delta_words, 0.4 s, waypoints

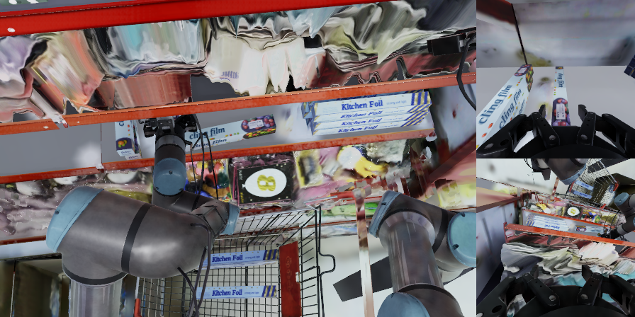R 378 683 483, -22 85 48, -94 -7 -32, 87. L -190 1166 582, -11 55 83, 99 0 13, 70. Camera 1226, 0 94 35, 100 0 0

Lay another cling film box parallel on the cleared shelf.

R tipaway 0 L right 39 down 6 near 17 cw 28 close 8
